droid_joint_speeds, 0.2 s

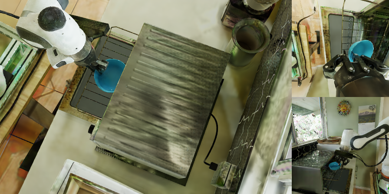R joints -21 -33 47 -143 26 131 90, 422 209 175, 22 4 -98, 97 12 22, 24. Camera 755 -52 1372, -12 21 -97, 88 48 0

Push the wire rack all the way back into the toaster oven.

[0.00, 0.00, 0.00, 0.00, 0.00, -0.01, 0.01, 0.74]
